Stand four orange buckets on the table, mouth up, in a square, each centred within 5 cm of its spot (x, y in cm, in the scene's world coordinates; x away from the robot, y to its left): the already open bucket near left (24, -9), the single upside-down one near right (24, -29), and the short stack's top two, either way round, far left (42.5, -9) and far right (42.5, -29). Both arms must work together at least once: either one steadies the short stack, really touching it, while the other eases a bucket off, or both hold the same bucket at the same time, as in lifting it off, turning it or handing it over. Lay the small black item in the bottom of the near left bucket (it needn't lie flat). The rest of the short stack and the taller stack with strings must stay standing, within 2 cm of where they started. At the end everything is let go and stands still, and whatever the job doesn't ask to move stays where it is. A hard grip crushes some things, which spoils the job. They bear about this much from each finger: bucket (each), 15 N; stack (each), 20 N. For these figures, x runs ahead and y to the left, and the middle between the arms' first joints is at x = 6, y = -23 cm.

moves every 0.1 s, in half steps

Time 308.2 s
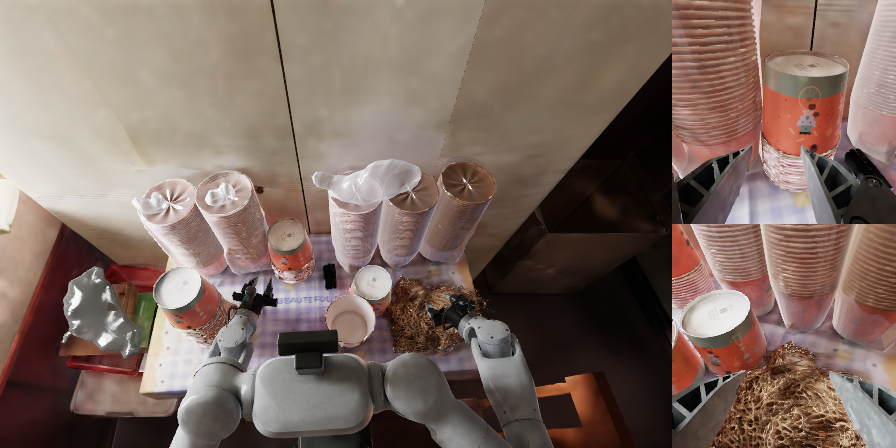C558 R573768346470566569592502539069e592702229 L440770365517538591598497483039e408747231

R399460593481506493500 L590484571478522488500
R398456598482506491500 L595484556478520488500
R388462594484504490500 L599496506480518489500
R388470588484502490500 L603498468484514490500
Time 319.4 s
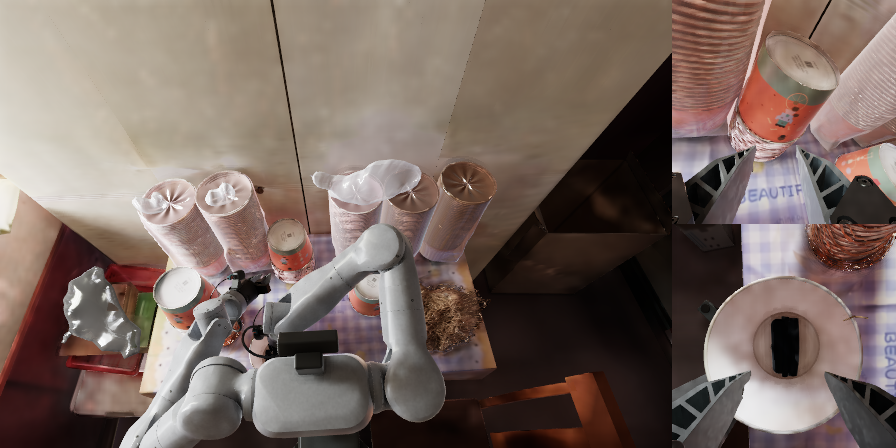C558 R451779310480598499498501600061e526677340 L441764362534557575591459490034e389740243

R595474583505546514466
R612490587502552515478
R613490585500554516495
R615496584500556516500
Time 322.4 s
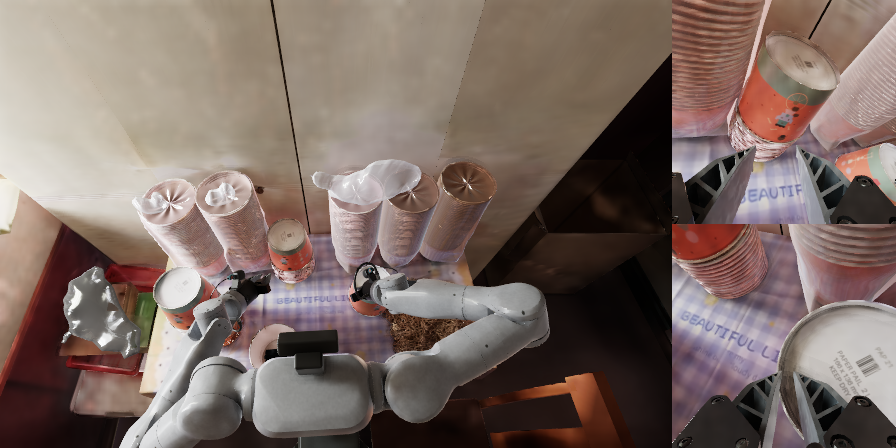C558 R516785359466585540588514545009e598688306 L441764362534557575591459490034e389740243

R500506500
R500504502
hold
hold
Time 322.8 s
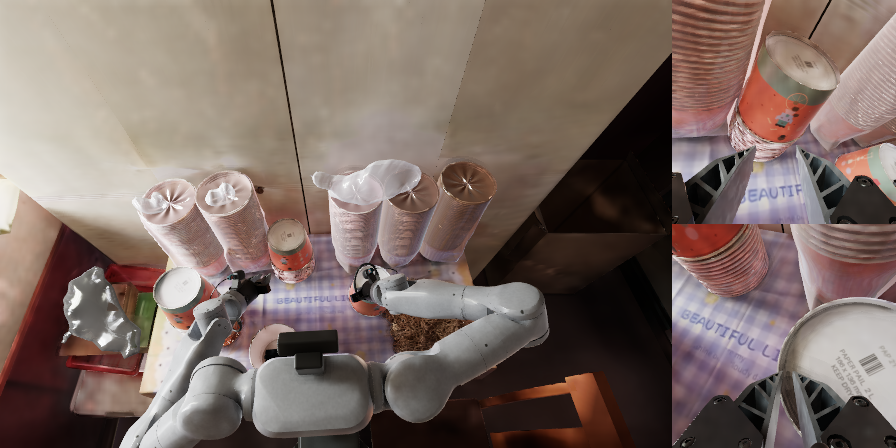C558 R516786359466585539588514545008e597688306 L441764362534557575591459490034e389740243

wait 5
R500502502
R500506502
R500504500500500500495
R502504499498500500495 Le491492502
R502504499 Le491492502
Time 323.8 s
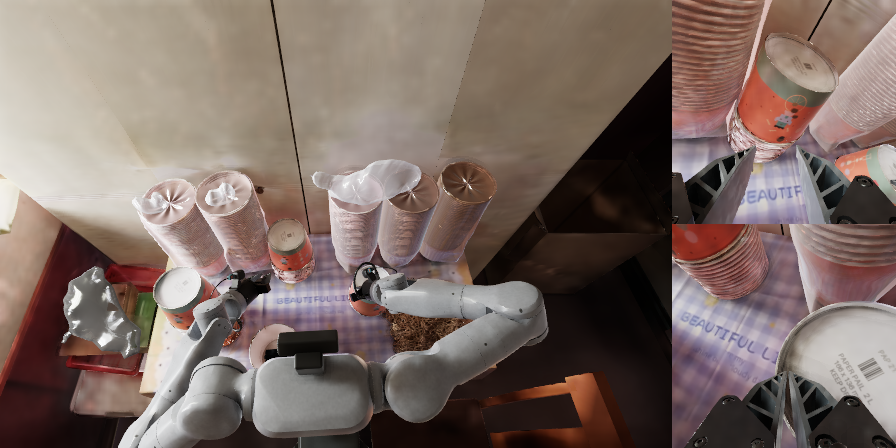C558 R516786360466585540588515545001e597688307 L441763362534556575591459489034e388740243

R502504499 L499504498
R502504499
R503504497
R503504497 L502500499
R503504497 L504498499500500498500
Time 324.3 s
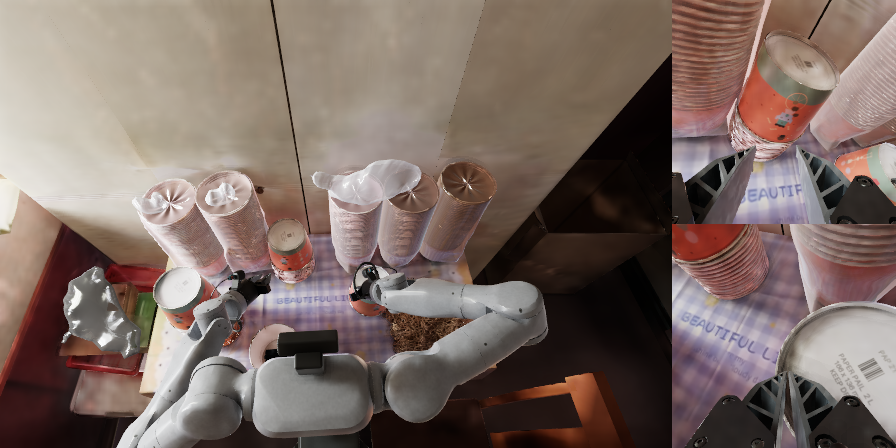C558 R516786360466585539588515545001e597688307 L441764362534557575591459490034e388740243

R503502497 L522490493499502485500
L539484485499504471500
R502498499 L557474479500504457500
R502494499 L570468474499502446500
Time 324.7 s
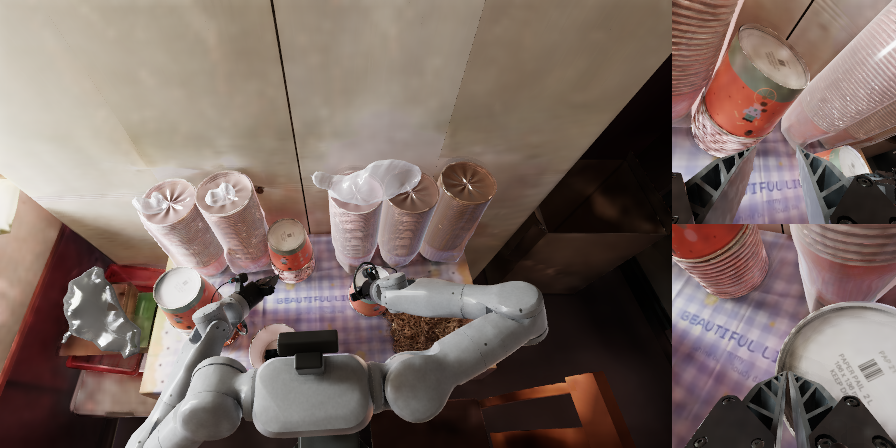C558 R516786360466586539588515545001e597688306 L451759359549547574578438487034e392741239

R500470498 L575466471499504444500
R496448499501502504500 L576468469500504442500
R489416503499504520500 L562474474498504442500
R487396503494504533500 L548478479496504441500
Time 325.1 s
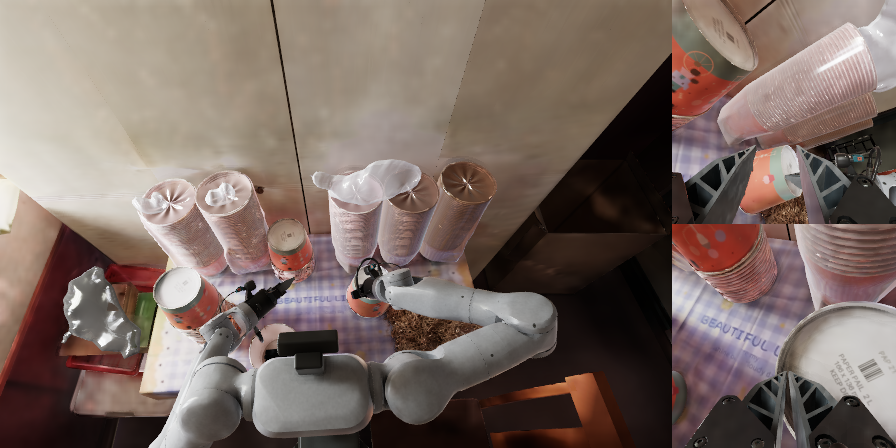C558 R515776357459584535587524544001e601688298 L465752353567521571545412484034e401745233

R485388509492508548500 L530480487495504443500
R485390509492510556500 L521484491498504442500
R492398506490512557500 L516486494499504446500
R495402505488512559500 L516488494496504448500
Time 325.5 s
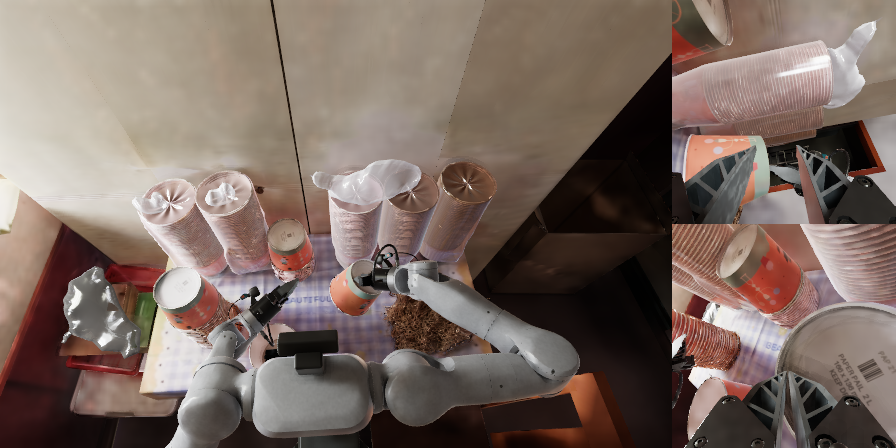C558 R511758357435569530575555537001e606694282 L470748351573496569510402484034e407747230

R497410503488510559500 L511488497497502462500
R500418502488510557500 L507496498498500475500
R509426498486510556500 L502496499501500488500
R516432496486510556500
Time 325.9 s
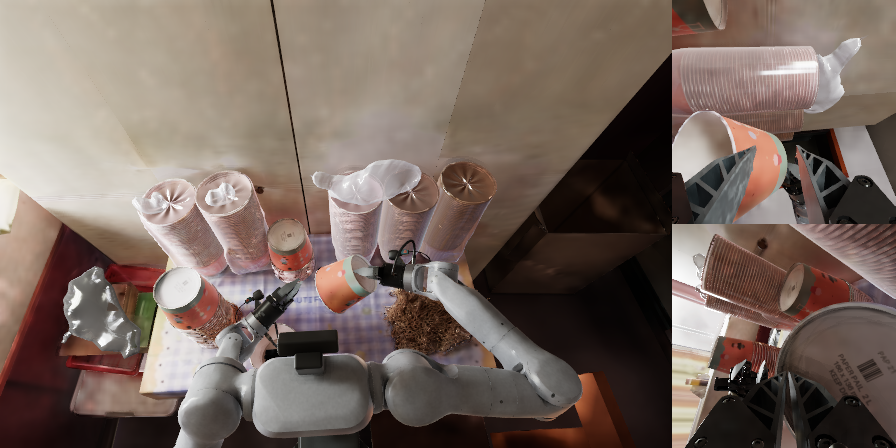C558 R510738355411535529542587524001e606701270 L472746350571482568489402485034e411749230

R524442494484510556500
R527448490484510556500
R530454489484510556500
R526458486484508558500e497504479
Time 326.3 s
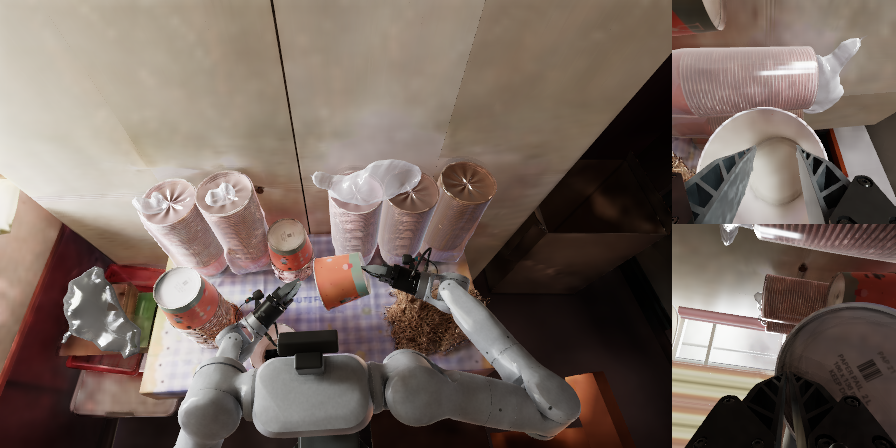C558 R515727353405499532503599512001e605705263 L472746350571482568489402485034e411749230

R520464486485508554500e500496492
R516472485486508550500
R508480485489504536500
R502488490492502523500
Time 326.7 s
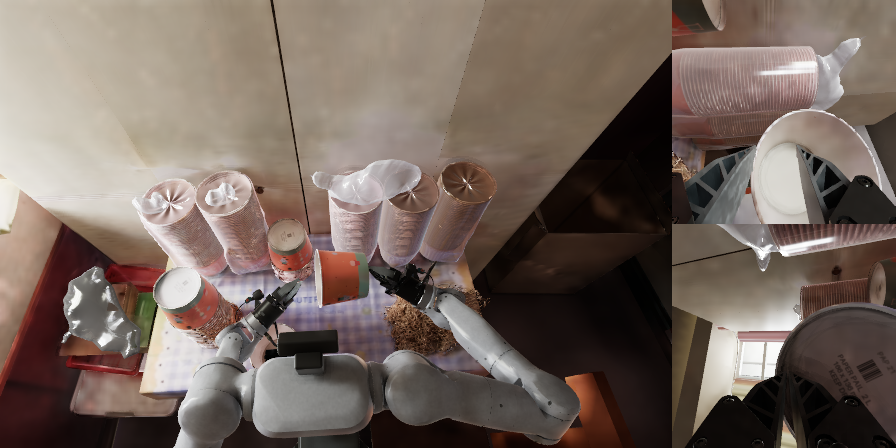C558 R518722350411474537474596504001e605705262 L472746350571482568489402485034e411749230

R499490496497502512500
R499496498
R498496500
R500496500
R500496500
R500496500
R500496500
hold
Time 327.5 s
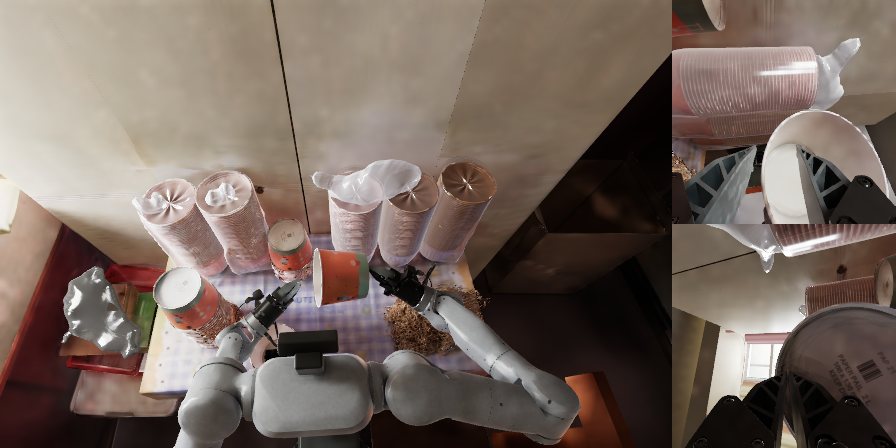C558 R518721350413470538469595502001e605705262 L472746350571482568489402485034e411749230

hold
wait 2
L510502500
L520502501
L539506501
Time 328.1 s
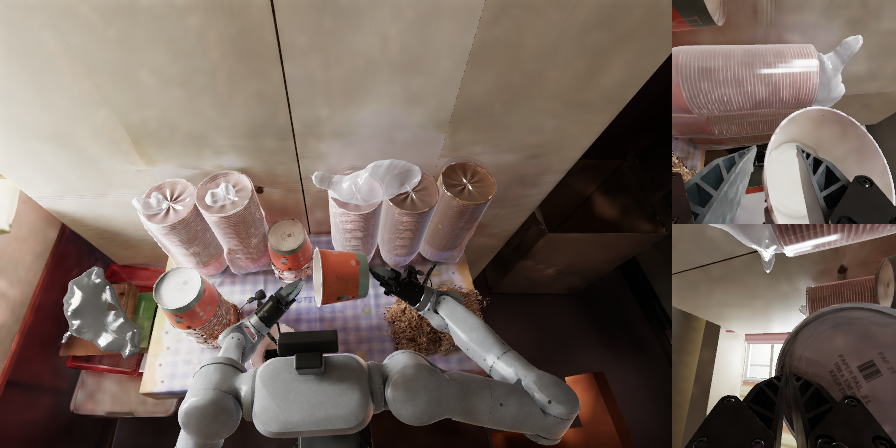C558 R518720350413470538469595503001e605705262 L473746350571482568489402485034e411750231

L551508500
L553508501498500500500
L549508504
L534504504500500500472
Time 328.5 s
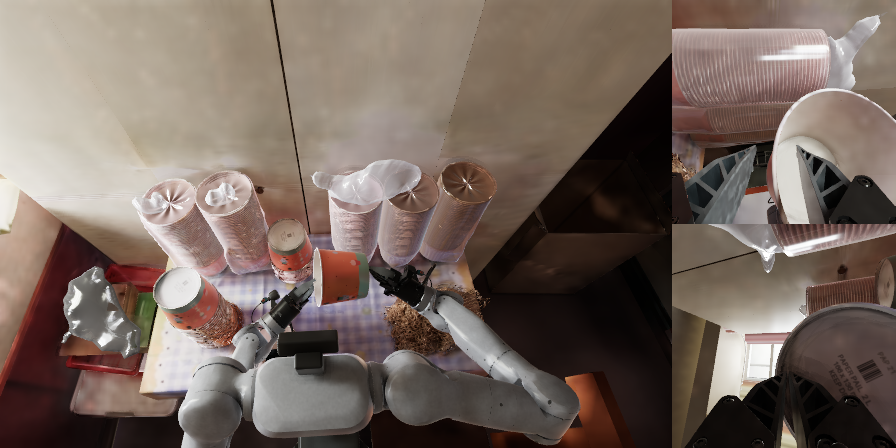C558 R518720350413470538469595503001e605705262 L484748351571483568490402485028e416753232

L522502503500500500472
L510502500500500500485
L504502499
hold
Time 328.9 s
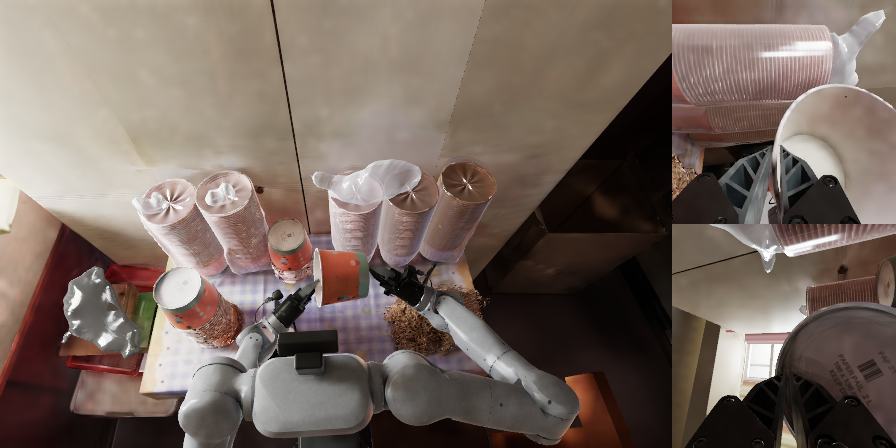C558 R518720350413470538469595503001e605705262 L486749351571483568490402486006e418753233

hold
L502498500500500500506
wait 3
R498500500500500500519
R498500500500500500519
R500500500500500500512
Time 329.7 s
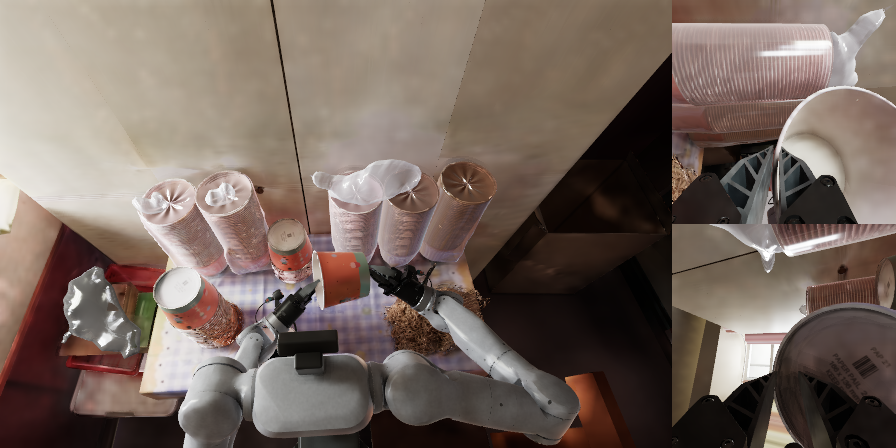C558 R518720350413470538469595503017e605705262 L486748351571483568490402485004e418754233

hold
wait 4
R502500500
R518504502 L498502500500502502500
R532506504 L499502498
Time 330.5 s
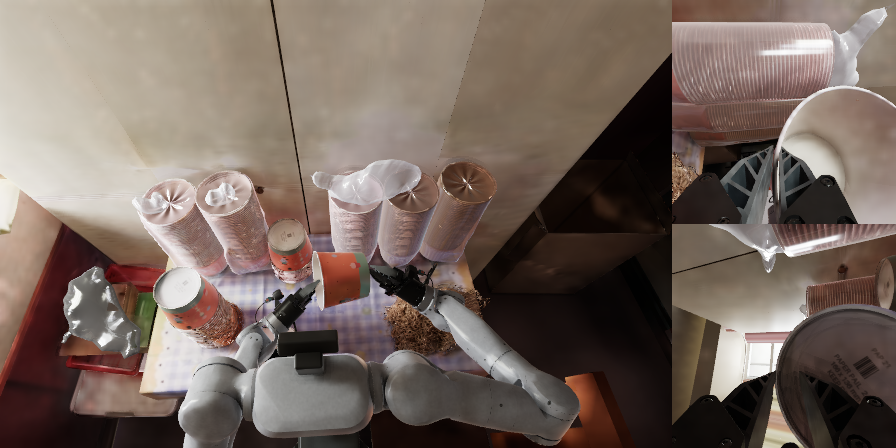C558 R520721350412470538469595503019e605705262 L486749351571483568490401486004e417753233

R538512511501500496500 L494510490503506513500
R537516515502500490500 L490518483506510524500
R493524527509496473508 L484530471510518542500
R452528536514494460508e509466562 L482536463512524550500
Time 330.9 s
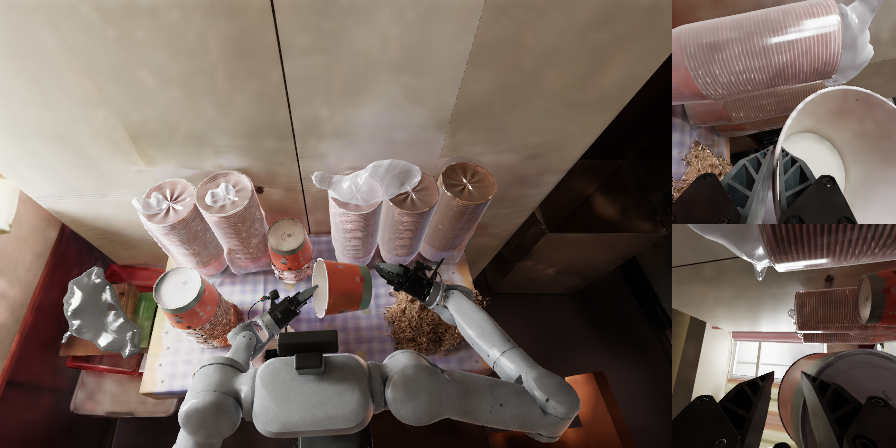C558 R524724353410477537478597505022e605705263 L485752348578493562506402481004e410751234

R415528537519490449505 L485536459513526555500
R394532536518486443500 L490536458513526557500
R386528536518484443500 L495534460513526557500
R386528536520484443500 L498534465515526555500
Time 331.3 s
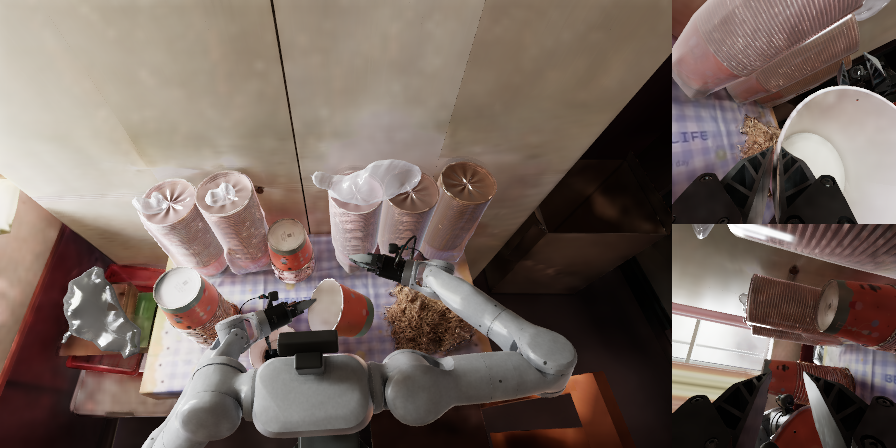C558 R506732362406511531517597517026e606694282 L483760339585522547539413469004e396745237

R382530535520484443500 L503538472515526555500
R380530536521484441500 L505546479513526555500
R377530540521484441500 L509546482516526553500e450482576
R376530544521484441500 L513548482516528553500e459486585
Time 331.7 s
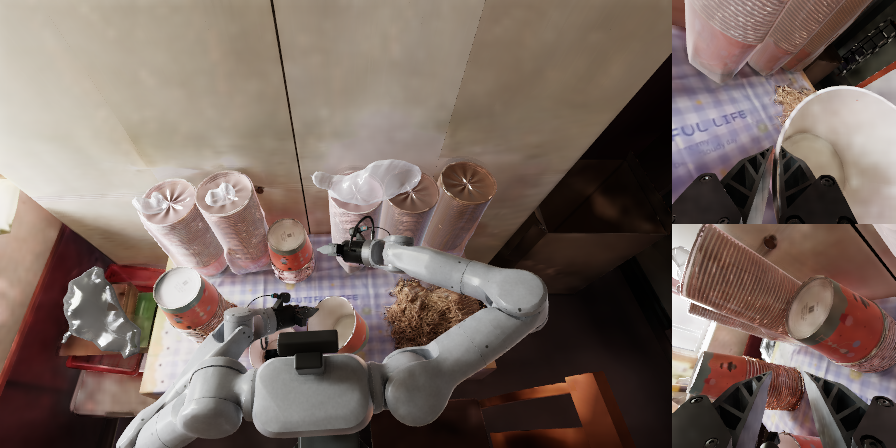C558 R481739374418549528556576533026e589675312 L483771334576554535564442450004e387742250

R375530548519484439500 L516556477513528555500
R373530549519484439500 L521558481514526551500
R370530550521484441500e320458586 L525558483510520533500e506514559
R369532548521484441500e311482567 L521562489505512520500e496500550
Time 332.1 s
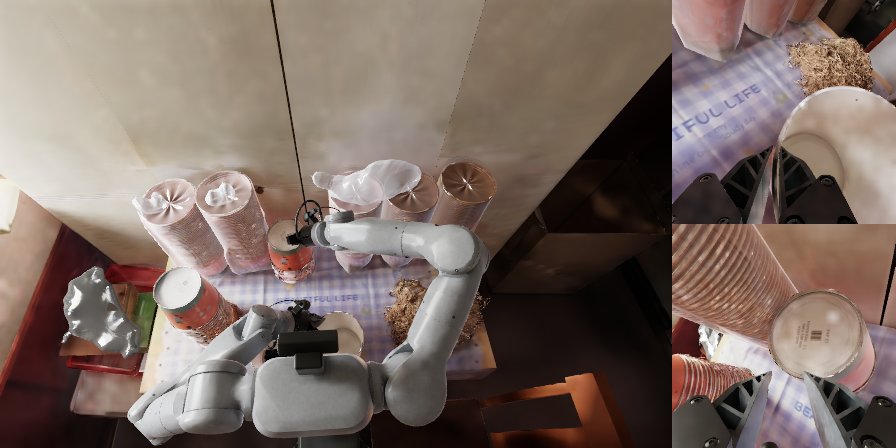C558 R461744385440574531577545545026e562663330 L487782331563572530569466436004e388745262

R386536538516486450500 L501560494502506515500
R400538531514488460500 L499546496501502506500
R438536516508494475500 L497522497500500502522e483482519
R465528502503496488500 L497504497498502501522e480478524
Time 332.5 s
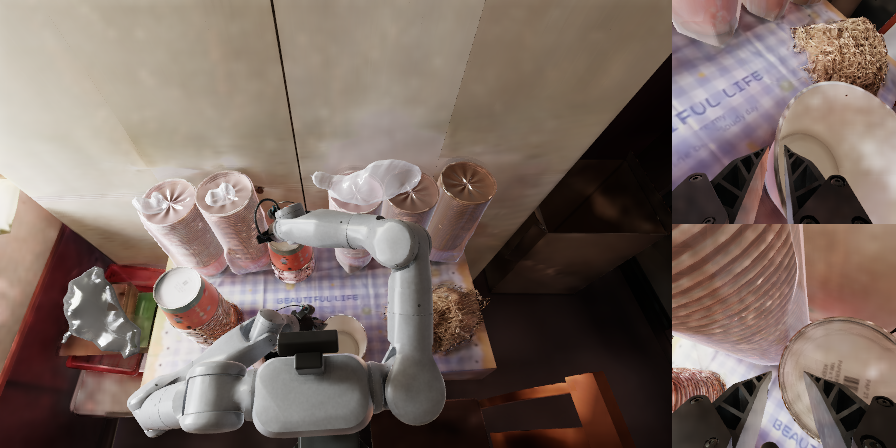C558 R443751392460585535583516554026e532664336 L488791330559575529570470435013e386743266

R490518500e491524510 L493474502501502502513
R498508500e506522510 L496450501
R499504498 L498448501
L500458502e485480527
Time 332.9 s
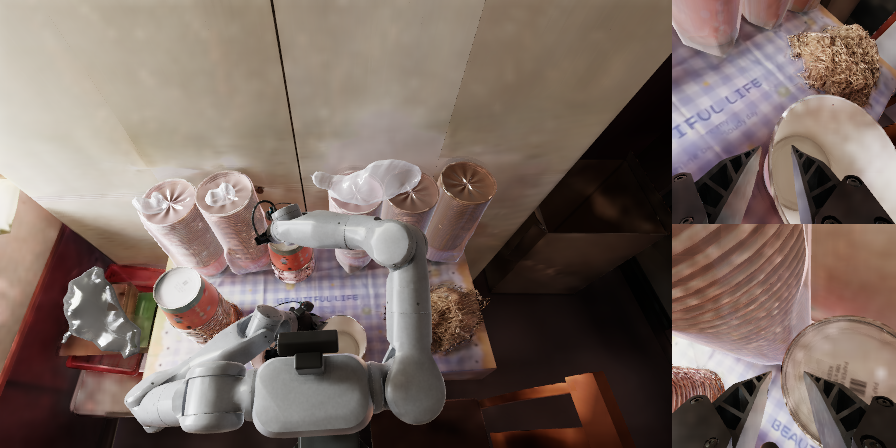C558 R442753392462586535583515554026e532667338 L488783329559575529569470434025e384742269

L500478502e483478527
L495494505
hold
hold
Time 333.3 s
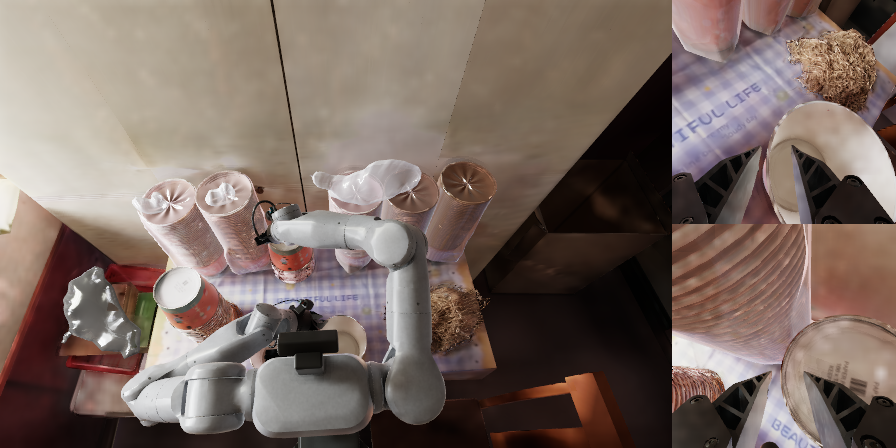C558 R442753392462586535583515554026e532667338 L488781330559575529569471434025e383739272

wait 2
R500504498
R501510496
R501518494
R502526492
R501524494
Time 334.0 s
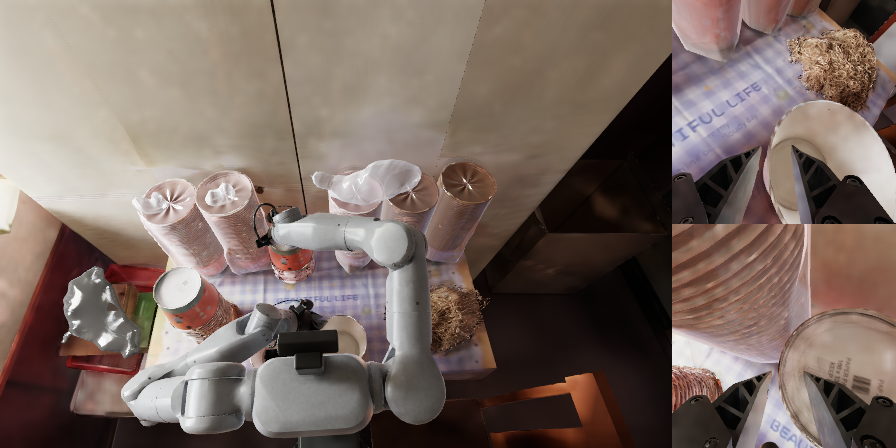C558 R442756392462586535583515554026e532669338 L487781330559575529569471434025e383739272

R499522496
R499514498500500500483e505516505
R499510498500500500483e505514505
R499506498500500502490
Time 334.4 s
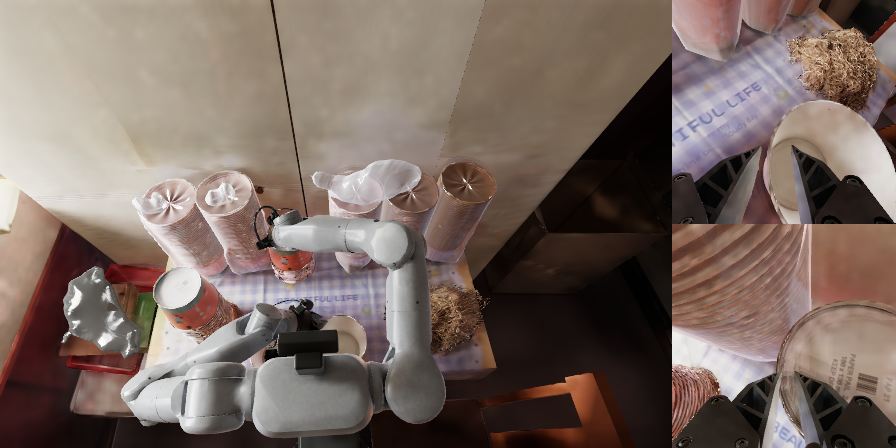C558 R442759391462586535583514554009e532671339 L487781330559575529569471434025e383739272

R499504498
R499502498
hold
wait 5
R499506498
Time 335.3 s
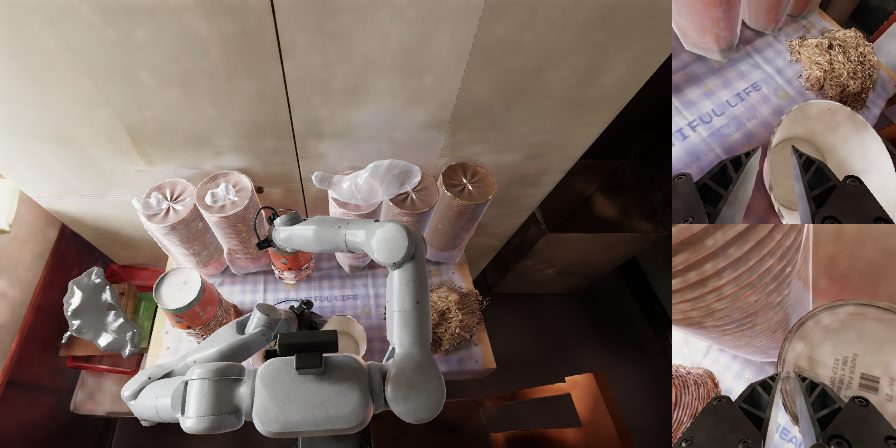C558 R442759391462585535583515554008e532671339 L487781330559575529569471434025e383739272

R499508496
R499506496500500500495 Le491486512
R499504496498500500495 Le491486512
R501504496
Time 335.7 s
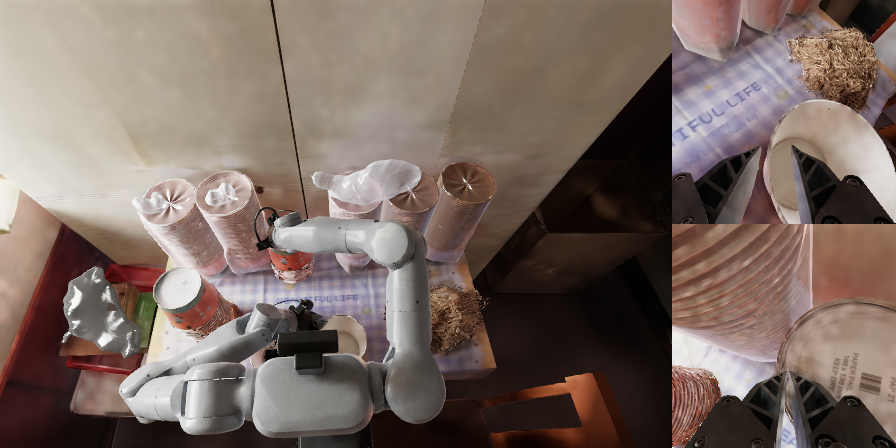C558 R442760391461585536583515554001e532672339 L487781330559576529569472434025e382738273

R500504498
R500504498
R500504498
R500502498
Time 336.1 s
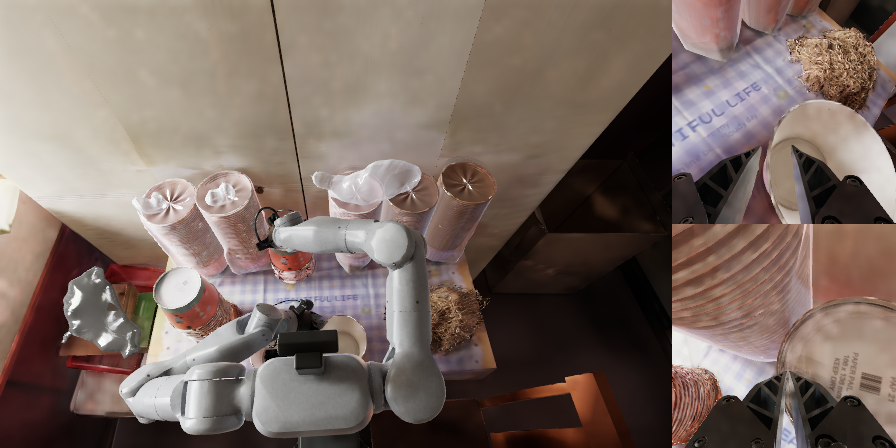C558 R442760391461585535583515554001e532672339 L487781330559575529569471434025e382738273

hold
R500496498
R500488498 Le485476519
R500458498 L494494501497494489500e471460507
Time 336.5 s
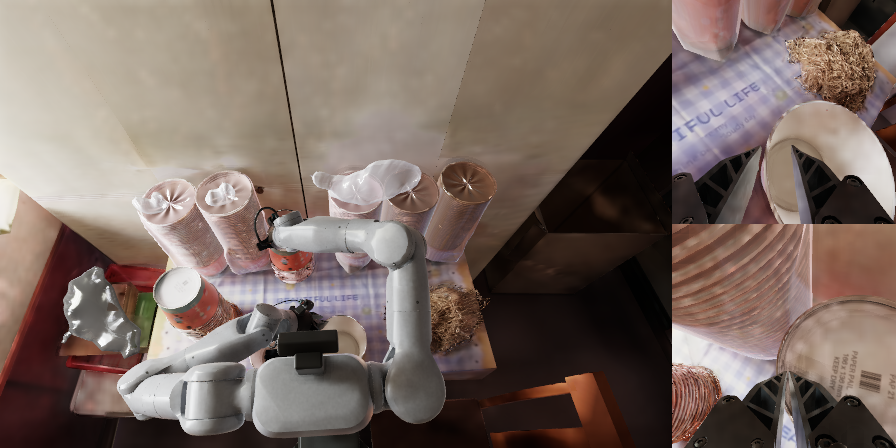C558 R442759390462586534583515554001e533670339 L488780330560574529569469435025e380735274

R500430500 L486490505496490483500
R502390507 L479486503493480469509
R506368508 L477478503490474456509
R516358502505500503500e547456477 L467482500486472455505
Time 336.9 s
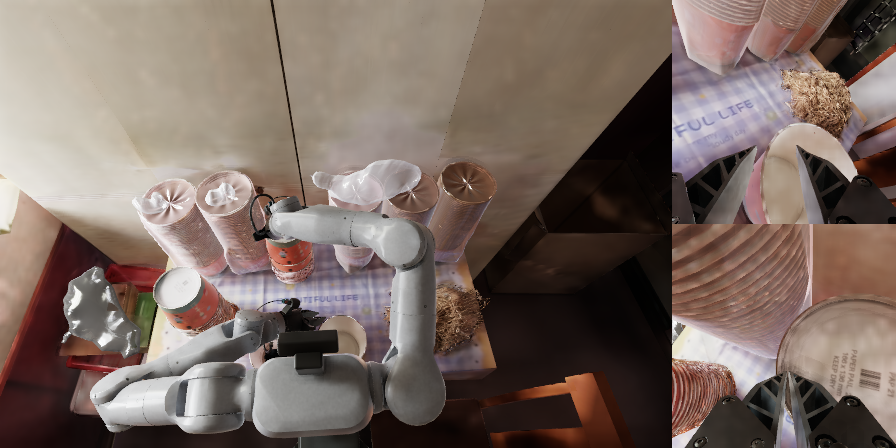C558 R444739389463587533583515554001e537662335 L485774331574557536566448446033e373723268

R527362492505500505500e557462477 L465484502486470455500
R550382471497502520500 L466484504487470453500
R572396460494504532500 L467484502485470453500
R596408460487508546500 L466484506487470453500
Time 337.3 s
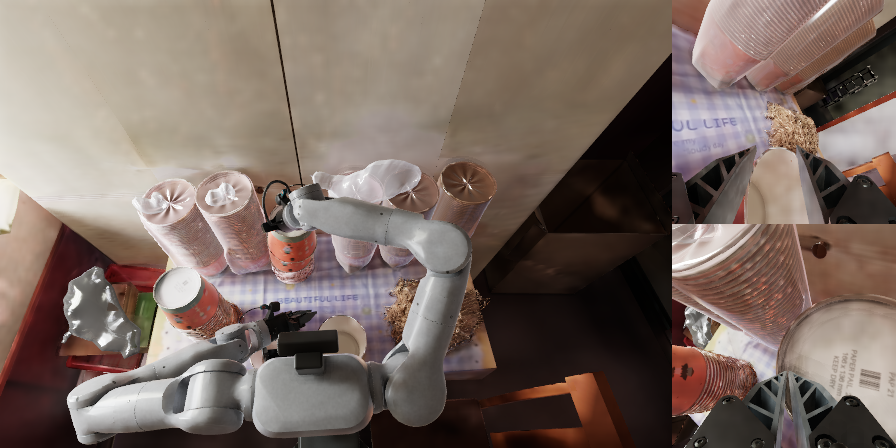C558 R452721382454583531581525553001e553657330 L480769333581535547554425463034e369713263

R607412460482510555500e681554435 L467482508487470452500
R616420465481510559500e676578420 L470480515485468451500
R614428462478510563500 L472476522485468451500
R614448464479512561500 L475472527487470452500
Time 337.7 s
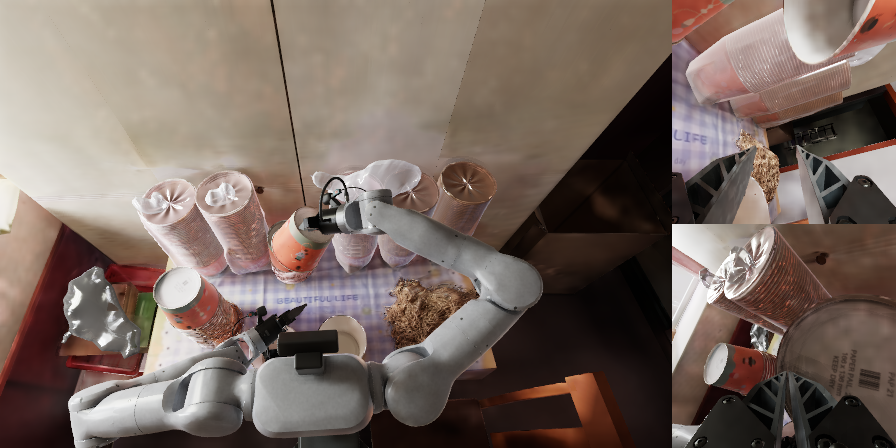C558 R474704371421558521561567542001e588672313 L474761337576507564524405481034e370715259

R612462464479512561500 L474472531487470452500
R602494463479510561500 L473470533487468452500
R593518465479512559500 L473470533490468450500
R584542461475512558500 L476470529489470452500e532554463
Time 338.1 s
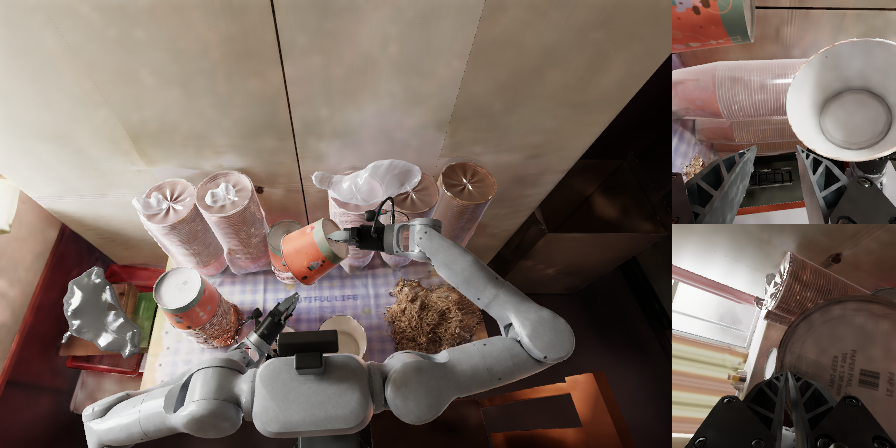C558 R492703362404522519527592528001e603689291 L469754343560487579491401491034e374724255

R578550459475510558500 L476472529489472454500e536552462
R571560462476510554500 L483478520492478467500
R565560462477510552500 L488488514495486478500
R546548470483508537500 L494494507497494489500
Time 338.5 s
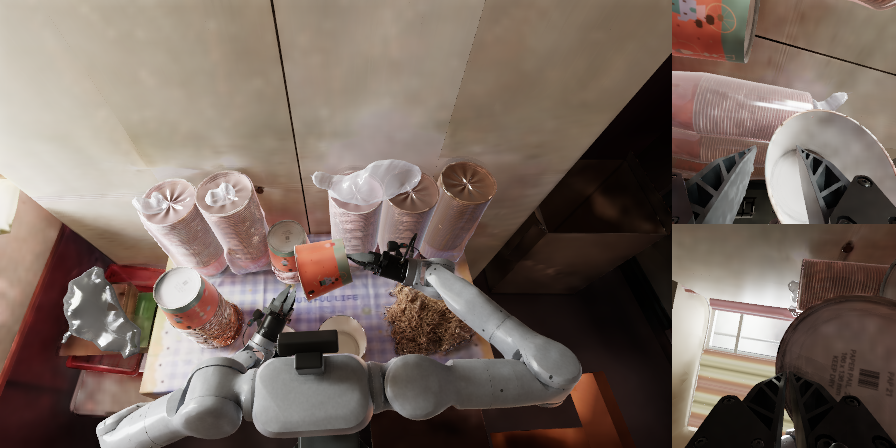C558 R504713353403487522490599513001e606696277 L466750347546479587471405493034e379731249

R533538483488506524500 L497502503
R516516494495502511500 L498504501
R506510501 L500504502
L500504502
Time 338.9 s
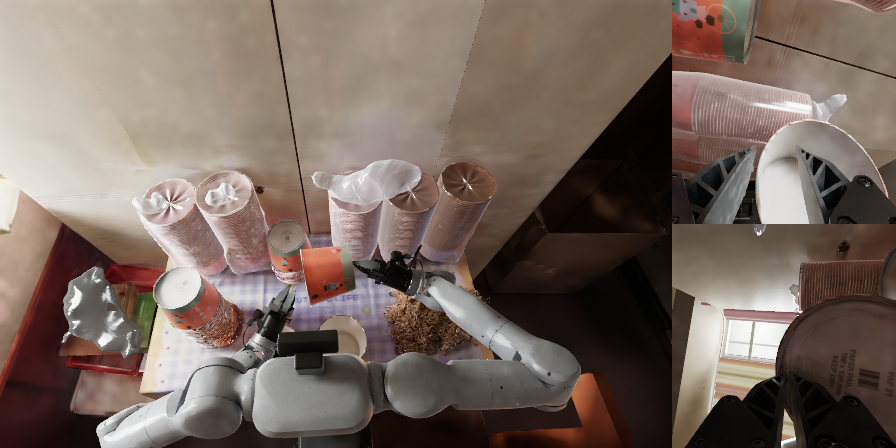C558 R507717352405481524483598509001e606696276 L466750347545479587470405493034e379731249

R501498502 L500504502
R501496502
R501496502
R501498502
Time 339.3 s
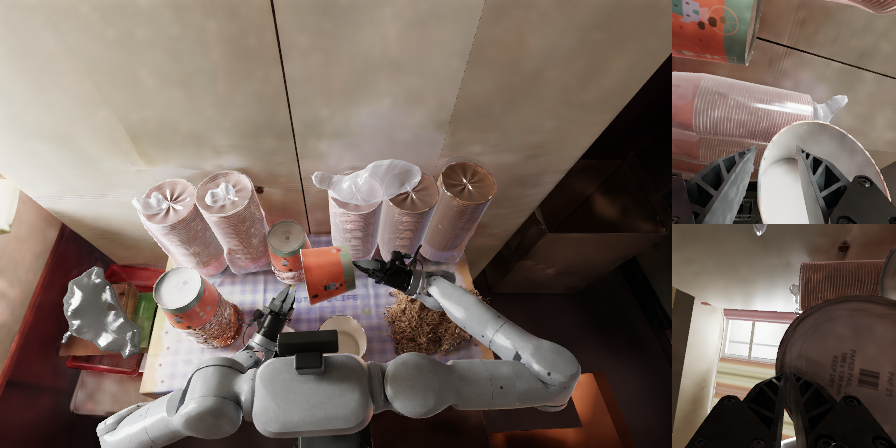C558 R507717352405481524483598509001e606696276 L466750348545480587470405493034e379732249

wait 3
L510500502
L520500503500498500500
L535500507
L549500510502498500500
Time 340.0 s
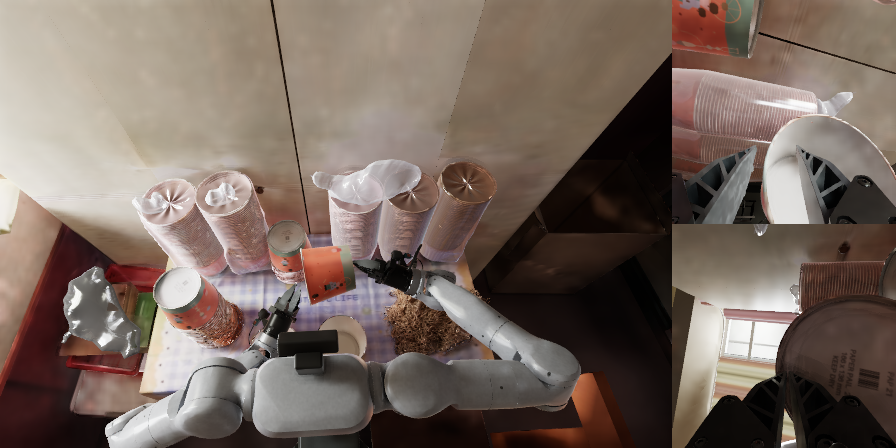C558 R508717352405481524483598509001e606696276 L471751348544481587472404493034e383736249

L550498512
L548498514
L533498510500498498472
L519498505500498498473
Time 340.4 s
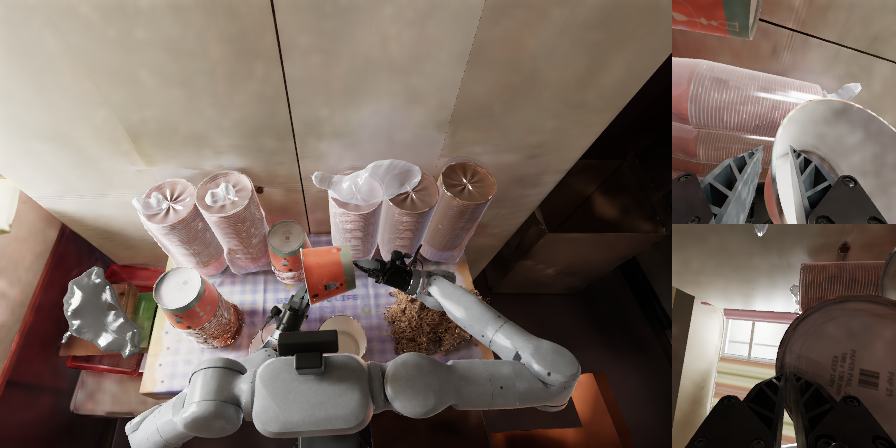C558 R508717352405481524483598509001e606696276 L479750351543480588471405492014e389743250

L510500502500500500485
L504500501
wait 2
L502498500500500500506
hold
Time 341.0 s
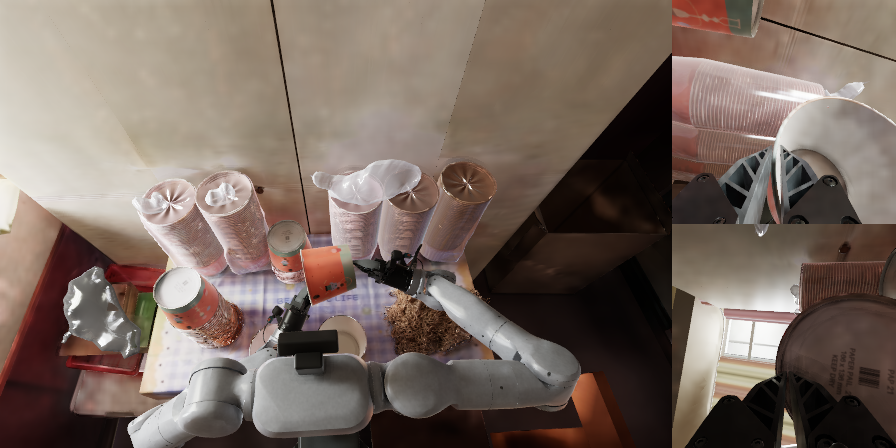C558 R508717352405481524483598510001e606696276 L480751351543481588472404493006e389744251

hold
hold
R500500500500500500519
R500500500500500500519
R500500500500500500512
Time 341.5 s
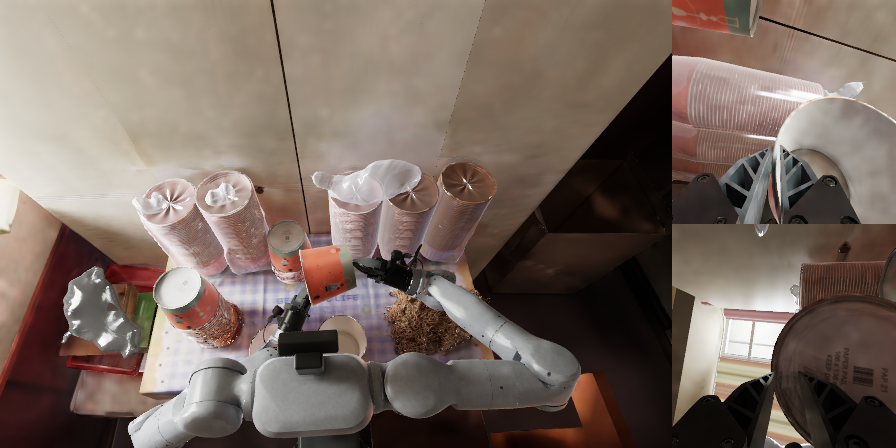C558 R508717352405481524483598509017e606696276 L480750351543480588471404493006e390744251

hold
hold
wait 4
R514500503
R527500507 L498502500
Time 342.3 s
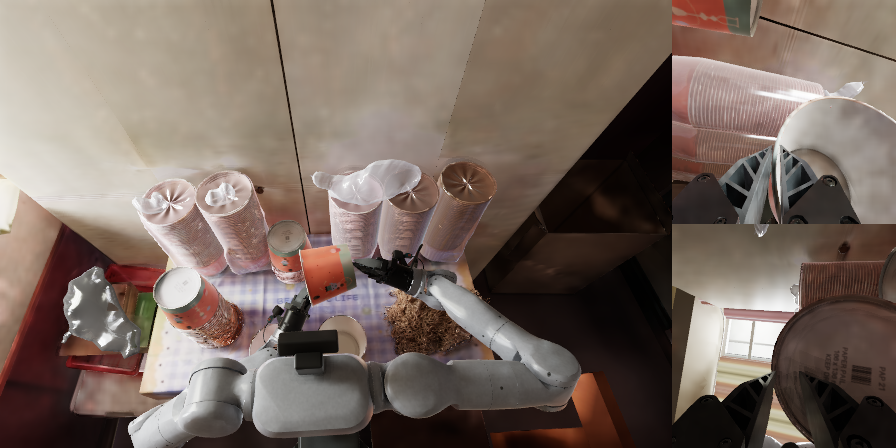C558 R509717352405481524483598509019e606696276 L480750351543480588471404493006e389744251

R535502517501502496500 L495518503501504515500
R536504521504502493500 L492532506499506529500
R493514527509500480508 L486546515497508545500
R451524533512498468508 L485552519497510553500
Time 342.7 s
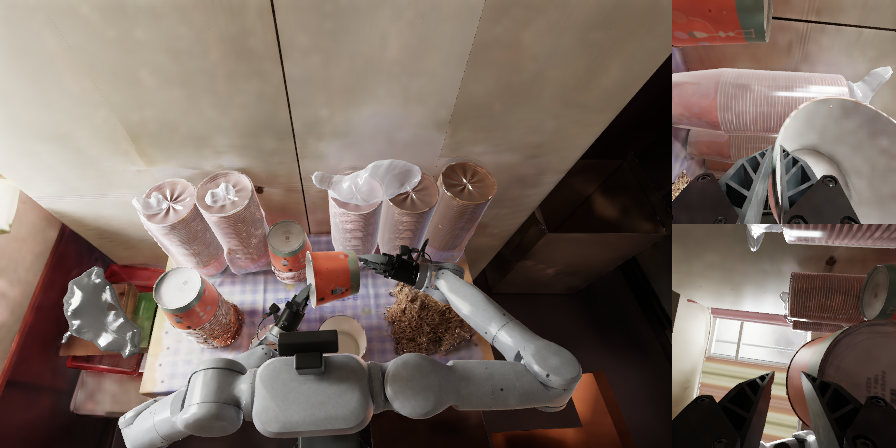C558 R511720357403492525495599513024e606696278 L479759353551494586495400496006e384740254

R406526530516492461505 L487552521500512558500
R382530529519492455500 L490550522500512560500
R370528526520490453500 L496546524498514559500
R370530526518488453500 L500540525498514559500
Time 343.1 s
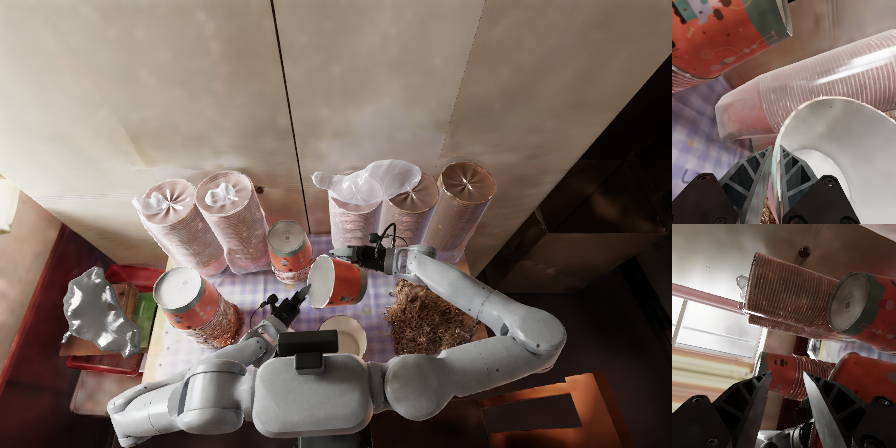C558 R490728365405522523527593525026e601692296 L477771357556521580538408497006e379735262

R372530526518488451500 L497532528500512560500e499502531
R374532529520490451500 L497524528498512557500e506510532
R387534534521490449500 L499518529499512555500
R396538536519488447500 L503516530500512558500
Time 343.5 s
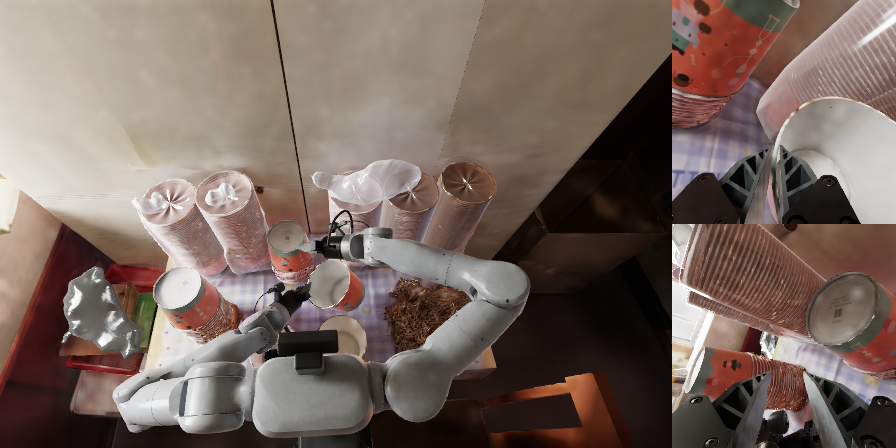C558 R468737373418553524558573537026e586683320 L476779361547547574575434495006e381737270

R407538545521490448500 L511518530500512558500
R410540548522490446500 L517518531499514555500
R412540548522490446500 L518528527500512543500
R412540546522490446500 L519534523501508531500
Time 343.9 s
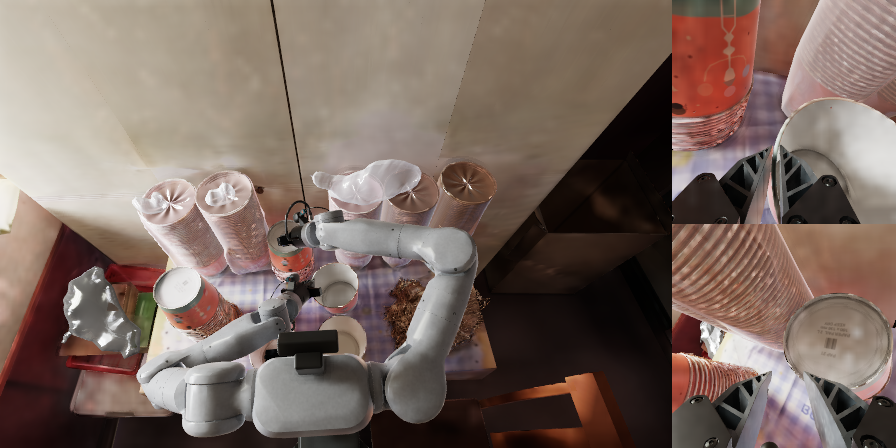C558 R453746385443577530578539548026e559674335 L478785366533563570593465488006e388743281

R423542537518490453500 L512538509500504518500e531526516
R433546529514492460500 L507530504501502506500e519518498
R459538517508496477500 L502518499498500501521
R475530502502496490500 L500502500498500500521
